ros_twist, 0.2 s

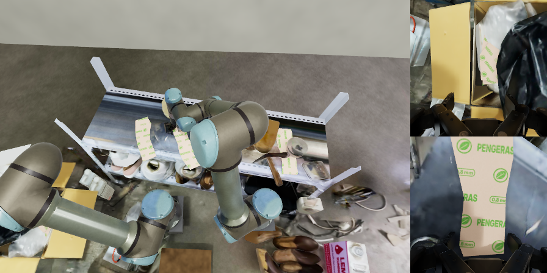R 441 163 539, 0 0 -100, -37 93 0, 88. L 94 900 450, 0 -1 -100, 1 100 -1, 87. Camera -174 44 1605, 48 -2 -88, -1 -100 2

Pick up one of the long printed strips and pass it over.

right_twist: {linear: {x: 0.002, y: 0.001, z: 0.006}, angular: {x: 0.00, y: 0.00, z: 0.00}}
right_gripper: {position: 0.088}
left_twist: {linear: {x: 0.000, y: 0.000, z: 0.000}, angular: {x: 0.00, y: 0.00, z: 0.00}}
left_gripper: {position: 0.088}
